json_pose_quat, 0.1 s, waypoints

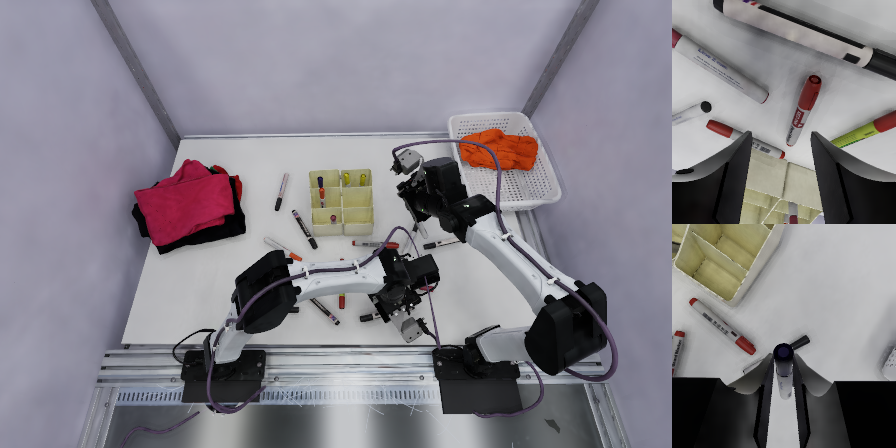R 347 -157 200, 67 33 -66, 57 -80 19, 14. L 177 -92 73, 14 -13 -98, -48 86 -18, 48. Camera -160 16 970, 51 1 -86, 0 -100 -2
{"right": {"position": [0.347, -0.157, 0.200], "rotation": [0.040, -0.855, -0.317, -0.409], "gripper": 0.014}, "left": {"position": [0.177, -0.092, 0.073], "rotation": [0.053, -0.254, 0.962, -0.079], "gripper": 0.048}}

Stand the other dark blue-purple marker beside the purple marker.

{"right": {"position": [0.401, -0.080, 0.272], "rotation": [0.163, -0.772, -0.250, -0.562], "gripper": 0.000}, "left": {"position": [0.166, -0.075, 0.043], "rotation": [0.085, -0.171, 0.981, 0.026]}}
